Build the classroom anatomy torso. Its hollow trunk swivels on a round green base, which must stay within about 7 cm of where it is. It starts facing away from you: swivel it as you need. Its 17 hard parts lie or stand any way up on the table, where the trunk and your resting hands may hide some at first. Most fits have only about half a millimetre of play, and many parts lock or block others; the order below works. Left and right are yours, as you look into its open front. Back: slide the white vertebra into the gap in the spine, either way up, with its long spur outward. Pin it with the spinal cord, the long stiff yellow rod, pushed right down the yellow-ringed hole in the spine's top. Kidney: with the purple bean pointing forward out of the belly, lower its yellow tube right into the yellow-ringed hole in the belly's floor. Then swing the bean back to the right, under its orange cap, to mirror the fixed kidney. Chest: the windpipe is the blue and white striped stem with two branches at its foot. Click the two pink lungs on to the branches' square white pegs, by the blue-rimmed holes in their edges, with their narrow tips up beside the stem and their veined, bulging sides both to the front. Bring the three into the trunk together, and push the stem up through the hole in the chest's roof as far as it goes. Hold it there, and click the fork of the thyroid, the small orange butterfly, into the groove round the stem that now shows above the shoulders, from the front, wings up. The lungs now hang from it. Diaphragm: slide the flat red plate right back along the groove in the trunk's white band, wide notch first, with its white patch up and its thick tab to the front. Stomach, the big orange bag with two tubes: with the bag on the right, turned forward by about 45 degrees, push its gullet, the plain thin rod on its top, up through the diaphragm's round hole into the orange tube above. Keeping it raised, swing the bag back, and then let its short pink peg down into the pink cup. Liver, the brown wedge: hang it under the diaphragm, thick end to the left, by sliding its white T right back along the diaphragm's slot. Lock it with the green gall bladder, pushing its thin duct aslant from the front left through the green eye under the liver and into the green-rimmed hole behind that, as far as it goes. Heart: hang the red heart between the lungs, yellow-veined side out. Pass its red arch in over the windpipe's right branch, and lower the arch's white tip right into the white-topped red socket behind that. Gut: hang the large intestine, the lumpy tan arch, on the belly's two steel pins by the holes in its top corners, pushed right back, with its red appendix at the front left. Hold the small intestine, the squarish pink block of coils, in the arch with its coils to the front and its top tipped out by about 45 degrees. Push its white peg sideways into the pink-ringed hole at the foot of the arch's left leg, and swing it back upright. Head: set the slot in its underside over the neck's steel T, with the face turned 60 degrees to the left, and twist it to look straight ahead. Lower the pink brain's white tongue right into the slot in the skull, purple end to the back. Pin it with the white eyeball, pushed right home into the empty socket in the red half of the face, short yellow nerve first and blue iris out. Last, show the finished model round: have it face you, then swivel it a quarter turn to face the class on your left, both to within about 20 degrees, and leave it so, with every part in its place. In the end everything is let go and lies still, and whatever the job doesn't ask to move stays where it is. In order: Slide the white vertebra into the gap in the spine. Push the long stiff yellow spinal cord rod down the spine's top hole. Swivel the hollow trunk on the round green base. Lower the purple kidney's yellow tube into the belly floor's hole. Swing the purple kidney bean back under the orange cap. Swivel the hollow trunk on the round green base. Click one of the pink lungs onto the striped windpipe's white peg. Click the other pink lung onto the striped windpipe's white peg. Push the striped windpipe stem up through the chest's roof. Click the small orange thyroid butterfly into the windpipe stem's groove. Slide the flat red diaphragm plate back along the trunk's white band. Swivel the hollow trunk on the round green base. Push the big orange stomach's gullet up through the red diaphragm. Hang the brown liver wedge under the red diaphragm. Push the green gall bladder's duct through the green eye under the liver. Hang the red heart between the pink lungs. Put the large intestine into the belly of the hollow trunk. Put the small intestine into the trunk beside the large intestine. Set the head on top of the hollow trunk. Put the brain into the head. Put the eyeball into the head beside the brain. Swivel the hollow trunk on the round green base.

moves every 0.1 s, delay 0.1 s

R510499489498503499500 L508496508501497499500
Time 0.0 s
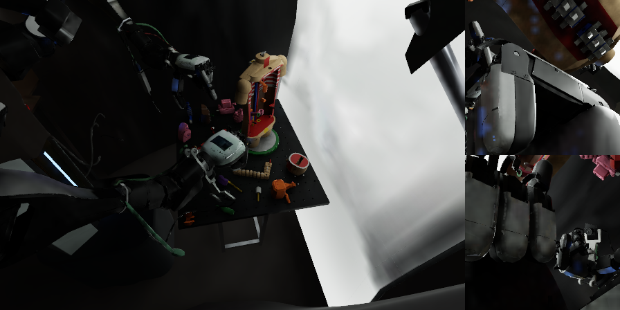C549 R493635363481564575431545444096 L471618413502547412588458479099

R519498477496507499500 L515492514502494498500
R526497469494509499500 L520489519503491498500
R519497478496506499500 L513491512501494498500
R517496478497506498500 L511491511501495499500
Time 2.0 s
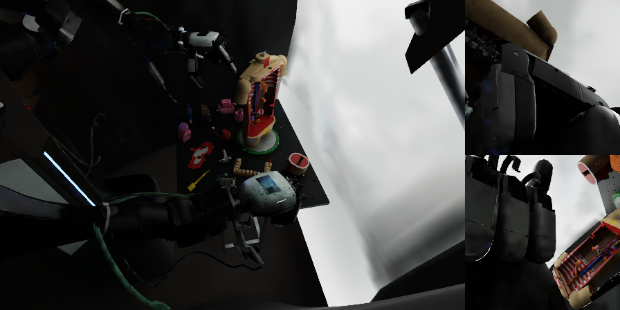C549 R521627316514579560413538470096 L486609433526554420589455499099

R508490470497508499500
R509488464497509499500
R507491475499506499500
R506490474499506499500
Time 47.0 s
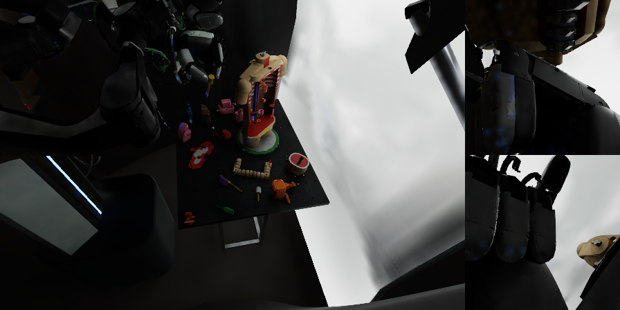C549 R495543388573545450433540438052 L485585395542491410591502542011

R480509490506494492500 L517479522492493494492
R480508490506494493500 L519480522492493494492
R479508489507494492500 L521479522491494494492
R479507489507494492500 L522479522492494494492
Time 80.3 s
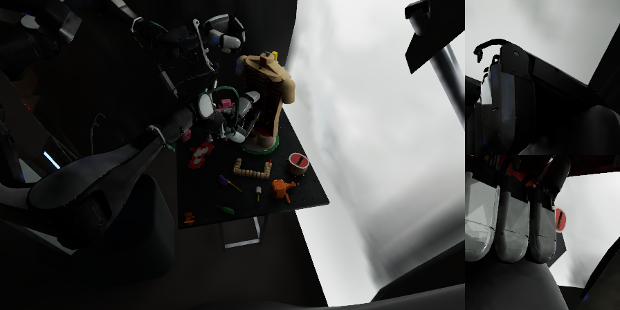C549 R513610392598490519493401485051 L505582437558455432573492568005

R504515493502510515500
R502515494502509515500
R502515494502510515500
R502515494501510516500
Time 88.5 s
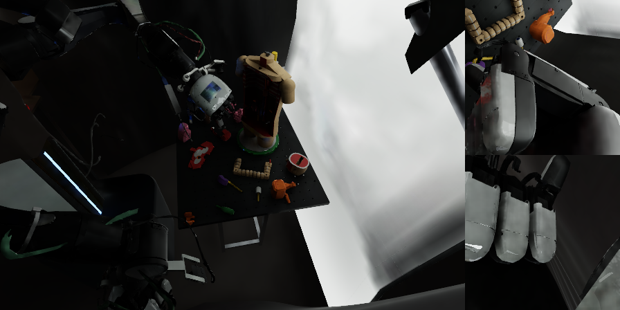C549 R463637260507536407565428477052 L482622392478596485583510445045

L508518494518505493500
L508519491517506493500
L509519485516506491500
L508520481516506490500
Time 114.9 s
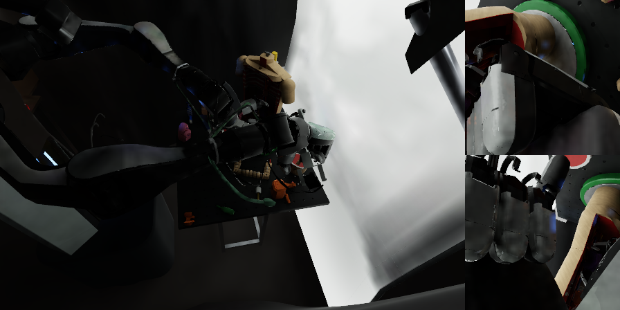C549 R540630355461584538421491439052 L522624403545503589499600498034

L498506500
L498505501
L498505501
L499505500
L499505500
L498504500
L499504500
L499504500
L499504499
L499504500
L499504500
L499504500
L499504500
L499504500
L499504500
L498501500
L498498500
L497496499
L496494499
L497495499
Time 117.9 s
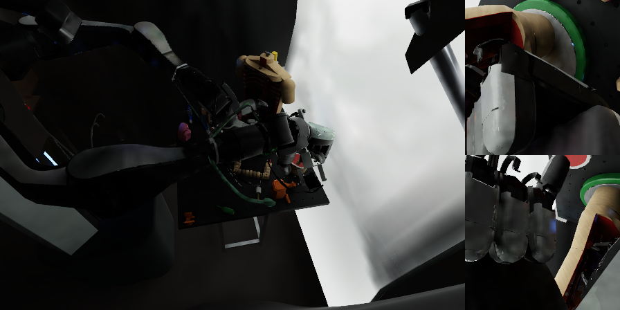C549 R540630355461584538421491439052 L522624403545502589500600498034

L498506500
L498506500
L498506499
L498506498
L498506499
L498506499
L498506499
L498506499
L498506499
L498506498
L498506498
L498506499
L498506500
L498504499
L499503497
L499503496
L499503496
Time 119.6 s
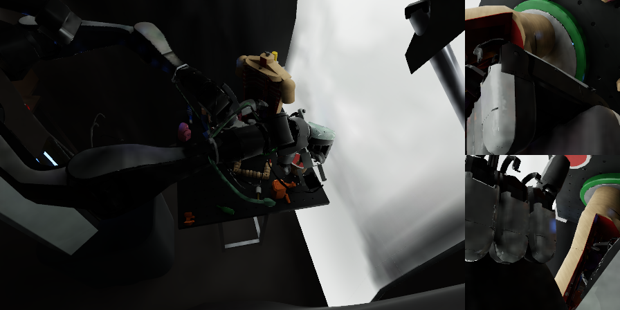C549 R540630355461584538421491439052 L522624402545501589500600499034

L499503496
L499504496
L499504496
L499504496
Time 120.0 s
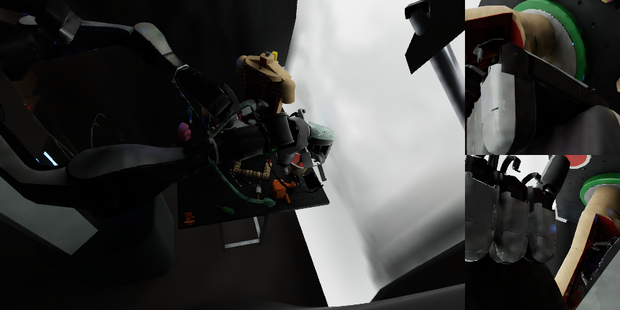C549 R540630355461584538421491439052 L522624402544501590500600499034

L499504496
L499504496
L499504496
L499504496
L499504496
L499504496
L499504496
L499504496
L499504496
L499504496
L499503496
L498504498
L498504500
L498504502
L497504502
L497504503
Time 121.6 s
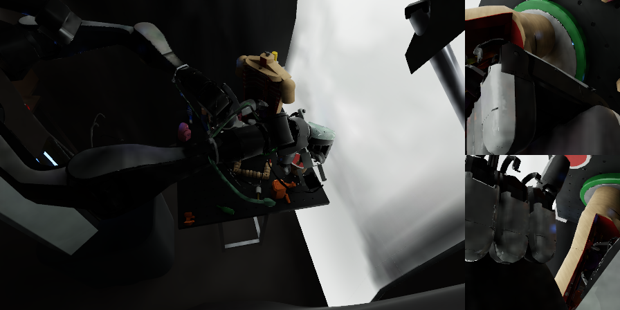C549 R540630355461584538421491439052 L522624402545501589500600499034

L497504504
L497504505
L497504506
L497504505
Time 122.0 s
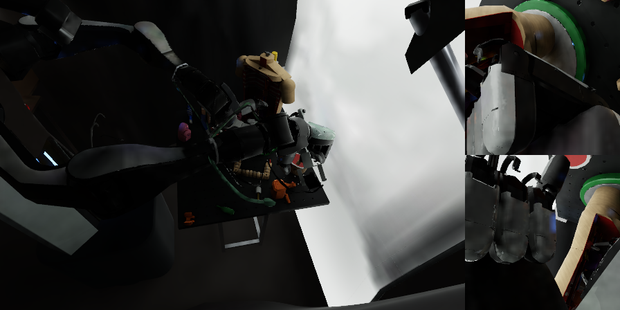C549 R540630355461584538421491439052 L522624403546502589500600498034

L497504504
L497504504
L497504504
L497504503
L498504503
L498504503
L498504503
L497504503
L498504503
L498504503
L497504503
L498504503
L498504503
L498502502
L498499500
L498498500
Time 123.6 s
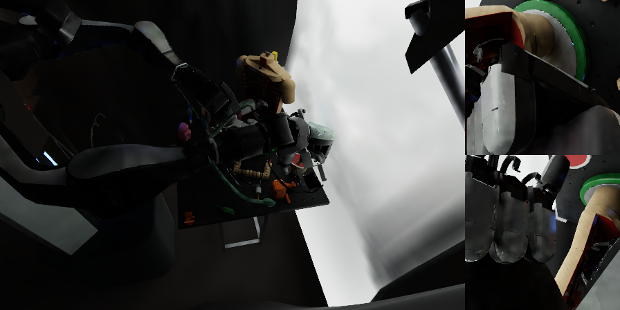C549 R540630355461584538421491439053 L522624403546502589500600498034

L498496499
L497494499
L497492499
L498493499
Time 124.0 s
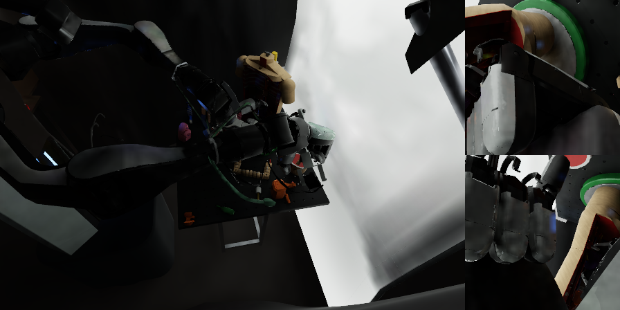C549 R540630355461584538421491439053 L522624403546503589499600497034

L500495499
L500497499
L500499499
L500501499
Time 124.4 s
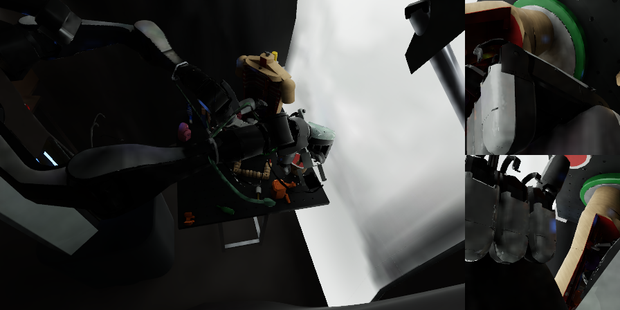C549 R540630355461584538421491439053 L521624403546503589498600497034

L500503499
L500504499
L500506498
L500506499
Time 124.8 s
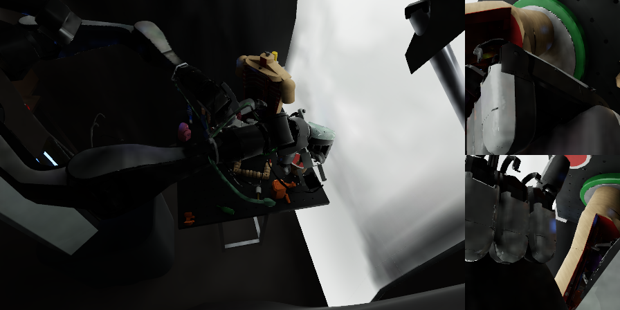C549 R540630355461584538421491439053 L521624403545502589499600498034

L500506499
L499505499
L499505499
L500505499
L500505499
L499505499
L499506499
L500505499
L500505499
L499505499
L499505499
L500505499
L500503499
L500500499
L500498499
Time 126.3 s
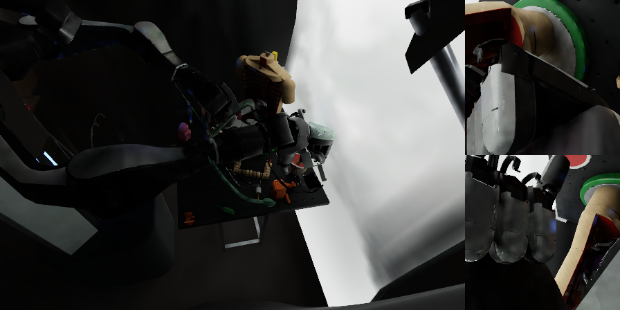C549 R540630355461584538421491439053 L521624403545502589499600498034

L500496499
L500494498
L501493498
L501494498
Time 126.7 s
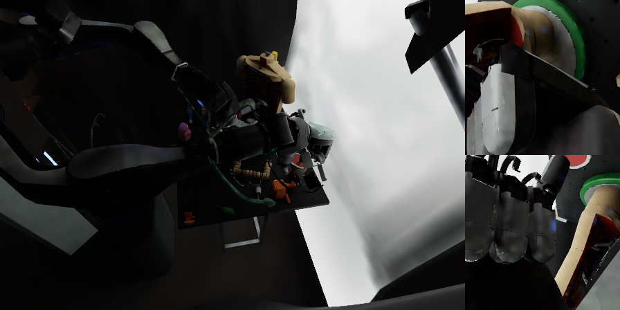C549 R540630355461584538421491439053 L521624403545503589498600498034

L501495498
L500497498
L500499498
L501501498
L501503498
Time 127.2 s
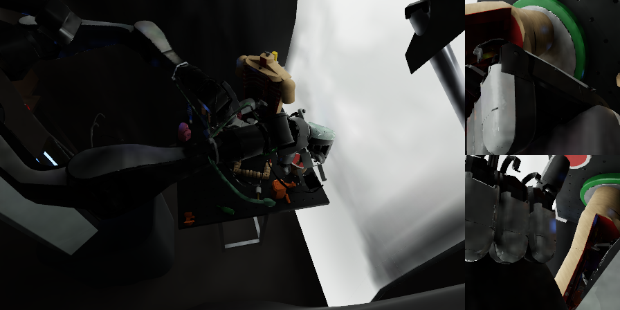C549 R540630355461584538421491439053 L521624403545503589498600497034

L500504499
L500506498
L500506498
L500505498
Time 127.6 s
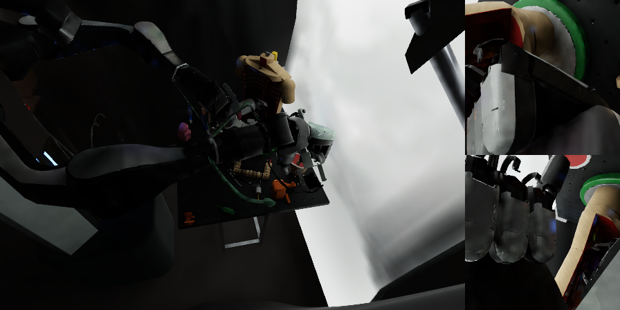C549 R540630355461584538421491439053 L521624403545502590499600498034

L500505498
L500505498
L500505498
L500505498
L500506498
L500506498
L500505498
L500505498
L500505498
L500505498
L500505498
L500503498
L501500499
L501497499
L501495499
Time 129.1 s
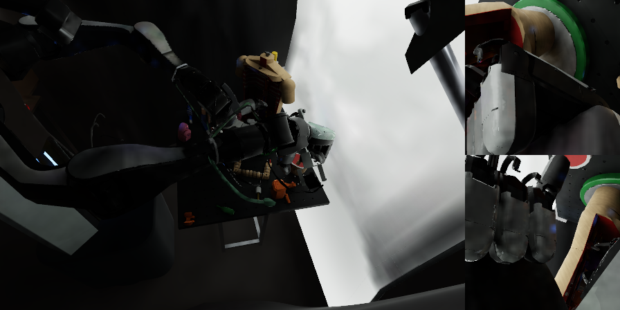C549 R540630355461584538421491439053 L521624403545502589499600499034

L501496500
L502496501
L502498502
L502500502
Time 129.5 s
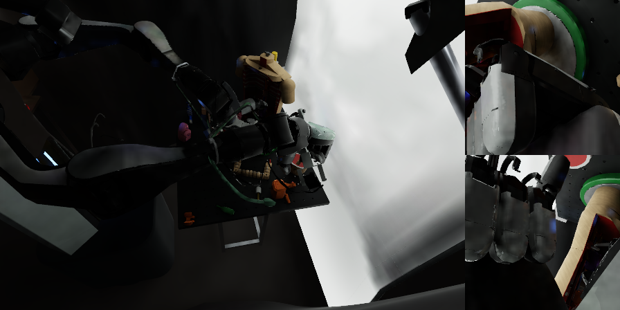C549 R540630355461584538421491439053 L522624403545503589498600498034

L502500502
L502500502
L501497500
L502490500
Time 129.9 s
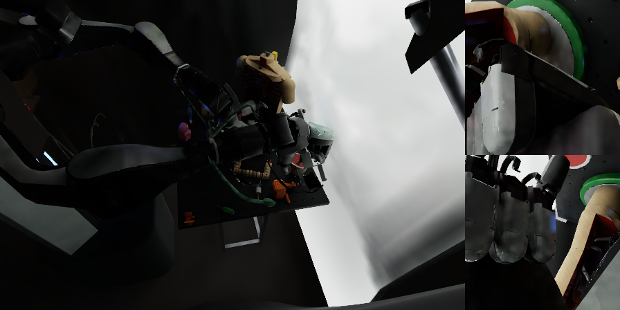C549 R540630355461584538421491439053 L522627404546504589497600497034

L501490500
L501492500
L501494501
L501497501
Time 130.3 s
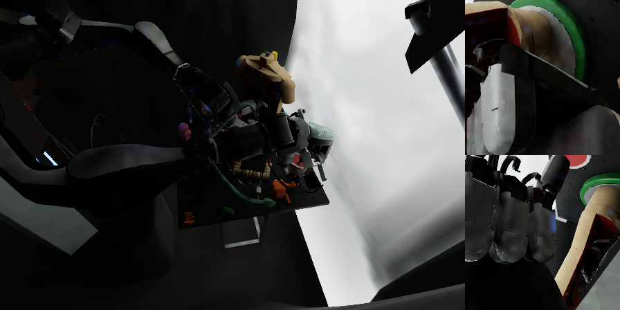C549 R540630355461584538421491439053 L522625404546504589497600497034

L501498500
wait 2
L500502500
L500504499
L500506499
L501507499
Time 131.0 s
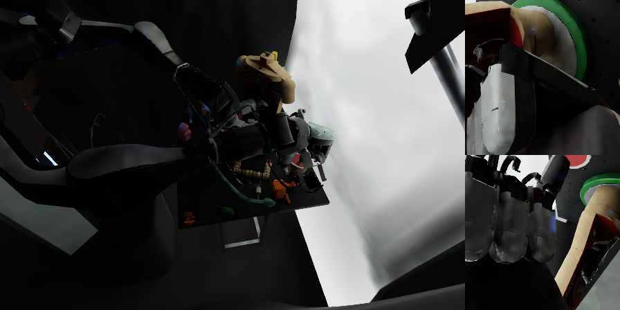C549 R540630355461584538421491439053 L522625404545503589498600498034

L501508499
L501508499
L501507499
L501508499
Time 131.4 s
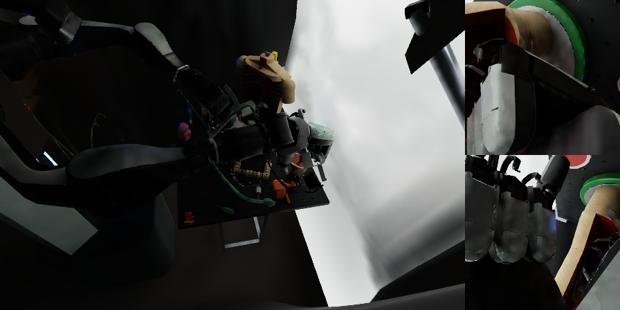C549 R540630355461584538421491439053 L522626404545503589498600498034

L500506499
L501504499
L501503499
L500503499
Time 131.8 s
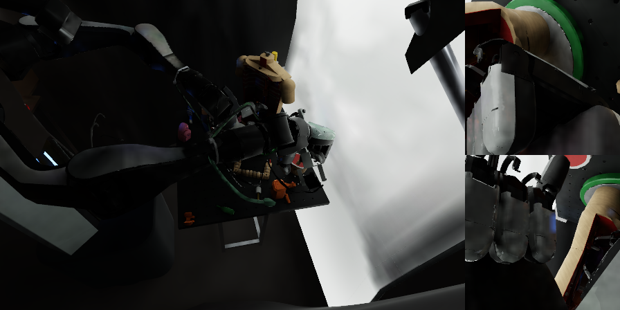C549 R540630355461584538421491439053 L522627404545503589498600498034

L501503499
L501503498
L500503498
hold
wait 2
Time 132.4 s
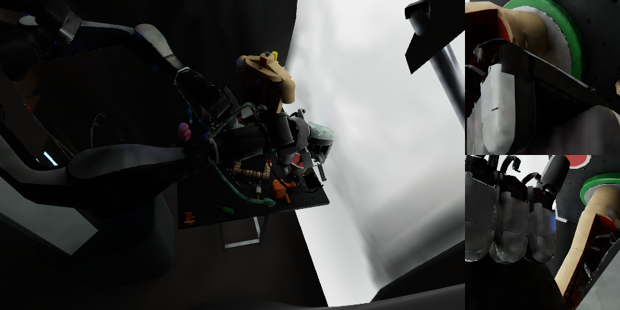C549 R540630355461584538421491439053 L522628404545503589498600498034

hold
L500500500500500500531
L501500500500500500531
L501499500500500500522
L501498499500500500514
